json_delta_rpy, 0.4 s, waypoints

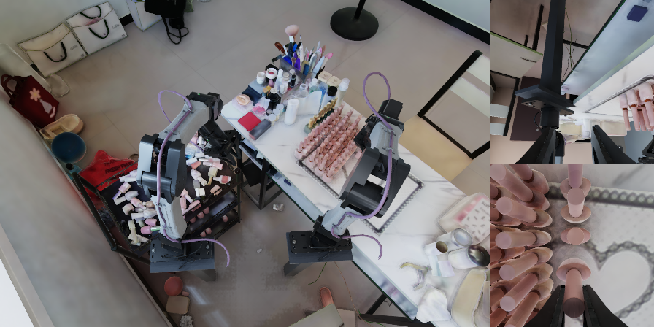R 295 -431 225, 27 -25 -93, -70 -71 -1, 12. L 256 35 258, -34 -51 -79, 85 -53 -2, 25. Camera -176 21 1067, 46 -2 -89, -6 -100 -1

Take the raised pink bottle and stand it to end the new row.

{"right": {"position": {"x": -1.5, "y": -1.4, "z": -5.6}, "rotation": {"roll": 0.1, "pitch": 1.1, "yaw": -0.4}, "grip": 0.00}, "left": {"position": {"x": 0.4, "y": -0.1, "z": 1.2}, "rotation": {"roll": -0.1, "pitch": -0.3, "yaw": 0.1}}}
